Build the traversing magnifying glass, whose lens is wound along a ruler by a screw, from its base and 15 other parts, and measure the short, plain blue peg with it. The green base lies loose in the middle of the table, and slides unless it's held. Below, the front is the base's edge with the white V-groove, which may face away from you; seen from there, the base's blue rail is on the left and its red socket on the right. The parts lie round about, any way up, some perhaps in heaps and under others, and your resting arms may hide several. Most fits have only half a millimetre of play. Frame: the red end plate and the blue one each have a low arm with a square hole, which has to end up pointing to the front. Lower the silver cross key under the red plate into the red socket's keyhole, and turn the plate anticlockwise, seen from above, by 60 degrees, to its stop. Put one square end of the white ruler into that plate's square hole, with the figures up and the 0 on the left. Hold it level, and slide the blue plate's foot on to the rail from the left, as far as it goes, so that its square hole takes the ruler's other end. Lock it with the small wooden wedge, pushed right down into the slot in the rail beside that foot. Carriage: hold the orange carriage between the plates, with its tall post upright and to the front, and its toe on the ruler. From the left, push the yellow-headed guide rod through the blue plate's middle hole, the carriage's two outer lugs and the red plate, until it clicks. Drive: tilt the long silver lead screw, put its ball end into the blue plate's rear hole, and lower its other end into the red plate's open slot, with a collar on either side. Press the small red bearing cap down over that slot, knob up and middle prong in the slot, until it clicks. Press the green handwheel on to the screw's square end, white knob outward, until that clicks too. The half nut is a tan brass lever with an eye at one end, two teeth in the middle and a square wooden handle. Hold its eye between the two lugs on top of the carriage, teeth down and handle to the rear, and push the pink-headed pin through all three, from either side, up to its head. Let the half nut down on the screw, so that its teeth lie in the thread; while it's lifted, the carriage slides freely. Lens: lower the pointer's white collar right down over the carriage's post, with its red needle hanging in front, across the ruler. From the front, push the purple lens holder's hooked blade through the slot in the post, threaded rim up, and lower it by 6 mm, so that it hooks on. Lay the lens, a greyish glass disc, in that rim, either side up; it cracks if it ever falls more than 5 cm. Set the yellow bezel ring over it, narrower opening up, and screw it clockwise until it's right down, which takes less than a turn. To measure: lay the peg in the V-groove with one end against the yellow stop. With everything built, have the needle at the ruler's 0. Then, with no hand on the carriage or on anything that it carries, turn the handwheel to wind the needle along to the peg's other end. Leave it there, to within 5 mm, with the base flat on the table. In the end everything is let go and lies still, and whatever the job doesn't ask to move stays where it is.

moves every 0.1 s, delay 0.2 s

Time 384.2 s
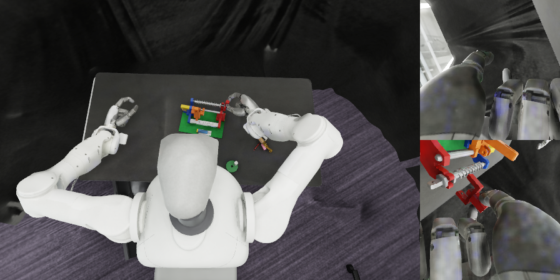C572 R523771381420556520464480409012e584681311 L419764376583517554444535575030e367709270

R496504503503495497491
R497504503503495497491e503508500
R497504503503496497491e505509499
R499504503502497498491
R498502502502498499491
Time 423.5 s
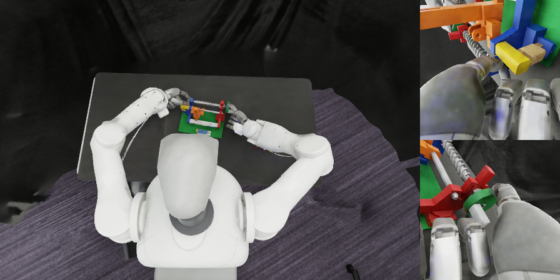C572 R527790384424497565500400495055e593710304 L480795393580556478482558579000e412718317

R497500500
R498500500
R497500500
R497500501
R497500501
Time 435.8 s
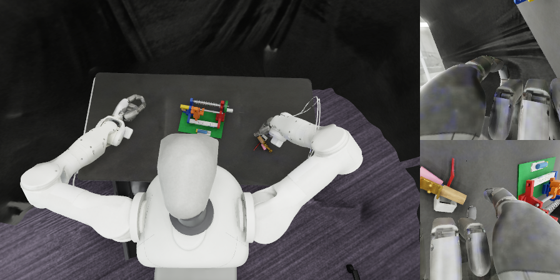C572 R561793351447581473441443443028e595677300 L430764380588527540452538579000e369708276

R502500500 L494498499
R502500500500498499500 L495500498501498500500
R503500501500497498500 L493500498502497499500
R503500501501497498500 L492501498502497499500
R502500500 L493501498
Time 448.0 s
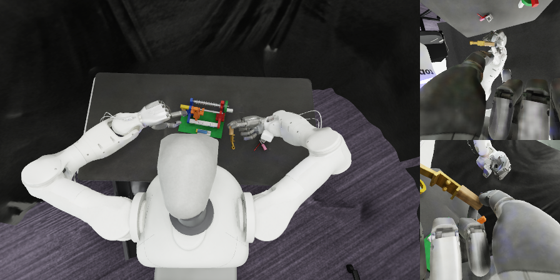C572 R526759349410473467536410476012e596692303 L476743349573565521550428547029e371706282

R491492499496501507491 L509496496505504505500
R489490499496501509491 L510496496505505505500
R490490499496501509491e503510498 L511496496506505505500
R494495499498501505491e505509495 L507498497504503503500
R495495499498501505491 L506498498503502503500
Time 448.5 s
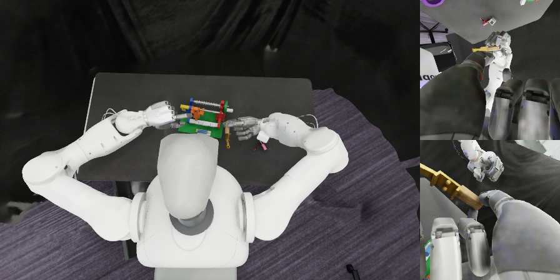C572 R522755349413460470547414480012e595694304 L480741347570568522559428537029e372704285

R491492499496501507491 L509497497505504505500
R489491498496502508491 L511495496506505506500
R490490498496502509491 L511496495506505506500
R494494499498501505491 L507497497503503503500
R494495499498501505491e504510496 L506497498503503503500
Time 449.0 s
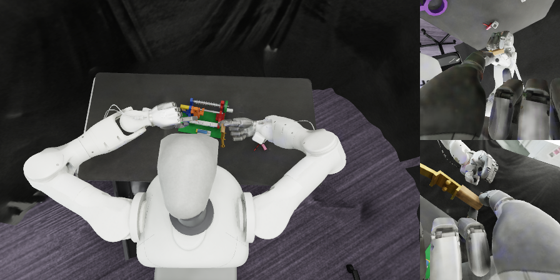C572 R517751349419447476557420483012e595697303 L485740346565572524567430525029e374703288

R491492499497501508491e504513496 L509497497505504505500
R491491499496501508491 L511496495506505505500
R491490499496501508491 L510496495506504505500
R494494499498501505491 L506498497503503503500
R494495499498501505491 L506498498503503503500
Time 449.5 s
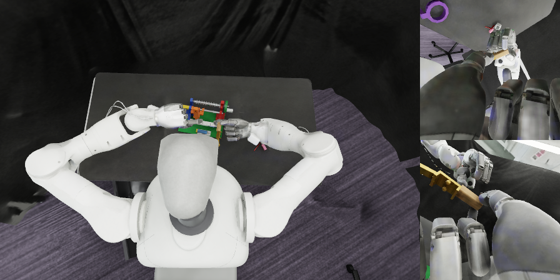C572 R513747349426436480567427486012e595702303 L489738344562574526574434514029e376701291

R493494499497501506491e502511496 L508497498504503504500
R493493499497501506491e503512495 L508497497504503503500
R494495499498501505491 L507497497504503503500
R494495499498501505491 L506497497503503503500
R495495499498501505491 L506498497503503503500
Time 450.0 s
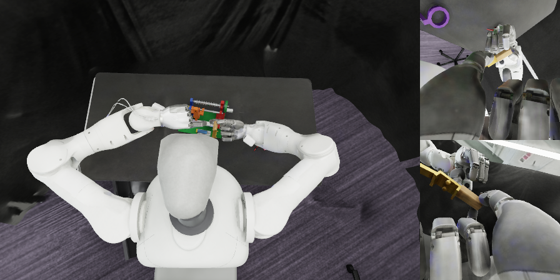C572 R510744349432428485574434487012e595706303 L492737342559576528578438505029e378699293

R496496499499500503491 L504499498502502502500
R496496499499500503491e503509495 L504499499502501502500
R496496500498501504491e504511493 L504499499502502502500e503491504
R498498500498501503491 L504498498502502502500e504490504
R497497499499500502491 L504498499502501502500
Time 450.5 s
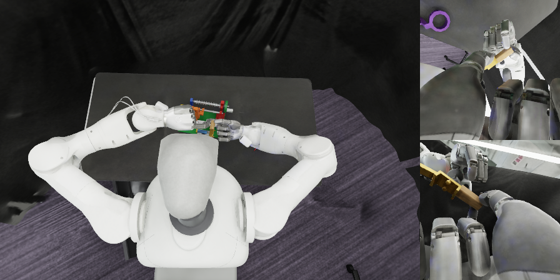C572 R507741348438423487578439488012e595709302 L495736341557577530581441499029e379698295

R497497499499500503491 L503499499502501502500
R497497500 L503499499
R497497500499500502491e503509494 L503499499501501501500
R498497500499501502491e504510493 L503499499502502501500
R499499499499501502491 L502499499
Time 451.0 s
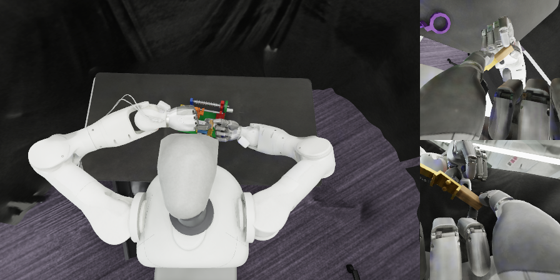C572 R506740348441420489581443488012e595711302 L496735340555577531582443495029e380695297

R498498499 L502499499501501502500
R497498499499500502491 L503499499e503490503
R498497500 L503499499502501501500e503490502
R498497499499500502491e502509495 L503499499502501501500
R498498499499500503491e502511494 L503499499501501501500
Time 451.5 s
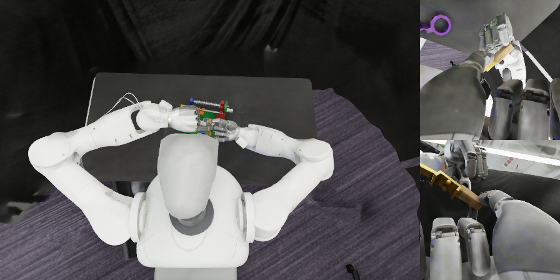C572 R505739348444418492583445488012e595714301 L497735340554578532583445492029e382693298

R498499500 L502499499501501501500
R498498500499500501491 L502499499501501501500
hold
hold
hold
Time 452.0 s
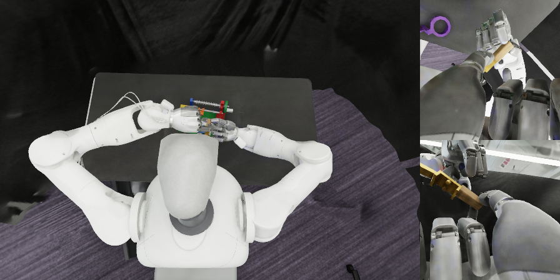C572 R504738348447416493584448489012e595716299 L499734339553578533584447489029e383691299

hold
L501503501500500502500
L502505502
L503505501500500502500
L503505501
L503504502499500502500
L502504502e505493504
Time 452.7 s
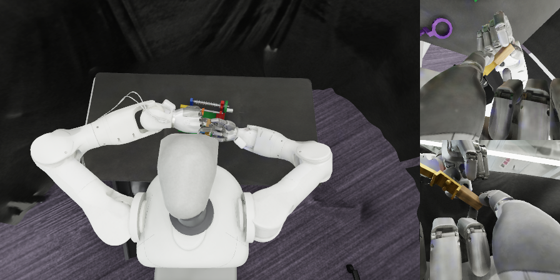C572 R504738348447416493584448489012e595716299 L500736340551579533586449489029e384691300

L502504501e504493503
L502503501
L502502501
L502502501
L502503501
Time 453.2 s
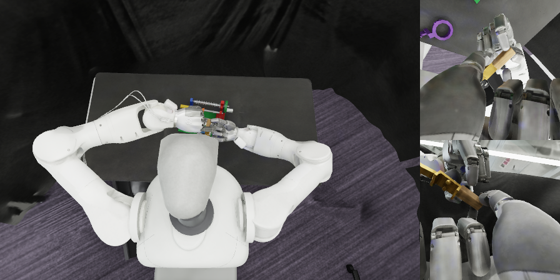C572 R504738348447416493584448489012e595716299 L501738340550581532586451490029e386689302

L502503501
L502503501500500501500e504494503
L501502501e503493502
L501501501
L502502501
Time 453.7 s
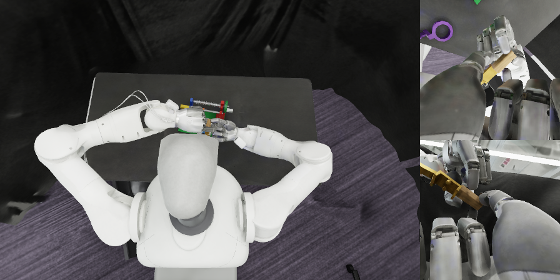C572 R504738348447416493584448489012e595716299 L501740341549581532587452489029e387688303

L501501501
L501502501
L501503501
L501502500
hold
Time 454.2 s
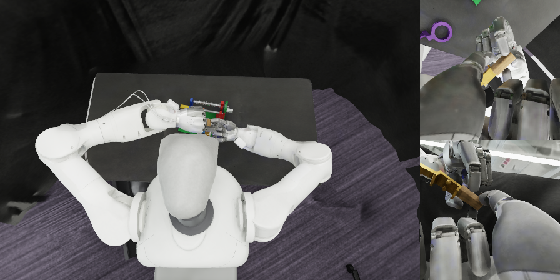C572 R504738348447416493584448489012e595716299 L502741341549581532587452489029e388688303

hold
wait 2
L500500500500500500469
L500500500500500500469
L500500500500500500490
L500500500500500500490
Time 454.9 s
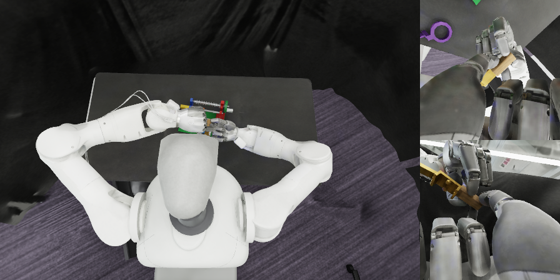C572 R504738348447416493584448489012e595716299 L502741341549581532587451489013e388688304

L500500500500500500490
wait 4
R500500500500500500524
R500500500500500500524
R500500500500500500517
hold
hold
hold
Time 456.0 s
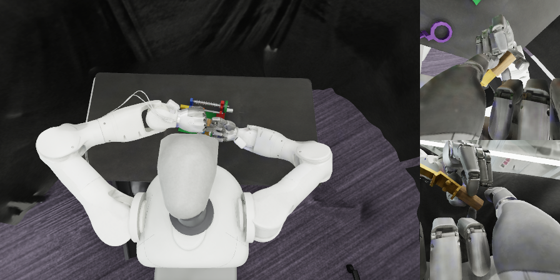C572 R504738348447416493585448489030e595716299 L502741341549581532587451489013e388688304

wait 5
R505503501
R510506502
R512508502
R511508502
R511507501e503510492
R511507501e504511490
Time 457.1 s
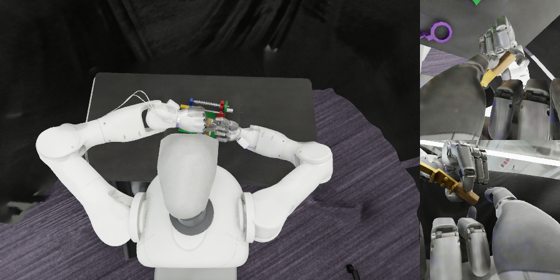C572 R508741349447416493584448489031e596717298 L502741341549581532587451489013e388688304

R511507504502503497500
R511505506505505493500
R512505507506506492500
R507502504504504495500 Le502494500
R507502504503504495500 Le502494500
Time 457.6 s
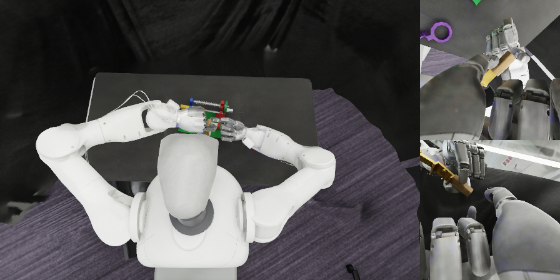C572 R513744351441420492580443482031e598718294 L502741341549581532587451489013e388688304

R510504505504505493500e508499489
R512505506505506491500e509498487
R507504504503504494500
R507502504504504495500
R510504505505505493500
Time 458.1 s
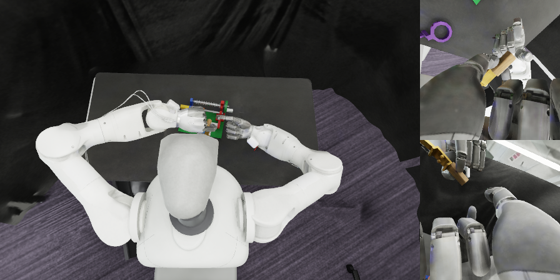C572 R518746353430429492570435471031e602716290 L502741341549581532587451489013e389687304

R512505507505506492500
R507503504503504495500
R507502504504504495500
R510504505505505492500
R511504506505506492500
